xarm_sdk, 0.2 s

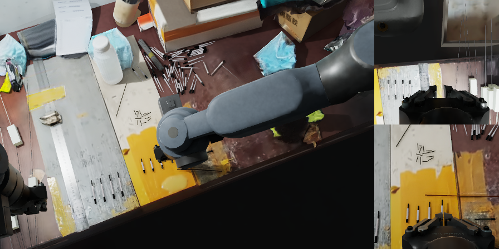R 474 46 22, 22 4 -98, -7 -100 -6, 3. L 423 350 137, 0 0 -100, 9 100 0, 15. Camera 162 125 944, 38 -15 -92, -36 -93 0
right.set_servo_cartesian([474.2, 46.4, 22.4, -176.5, -12.3, -4.9])
right.set_gripper_position(26)
left.set_servo_cartesian([422.8, 349.8, 136.7, -179.9, 0.2, 174.6])
left.set_gripper_position(121)

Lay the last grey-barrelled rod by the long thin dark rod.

right.set_servo_cartesian([471.5, 48.2, 14.2, -176.0, -11.9, -5.8])
right.set_gripper_position(0)
left.set_servo_cartesian([422.6, 349.7, 136.6, -179.9, 0.2, 174.6])
left.set_gripper_position(134)
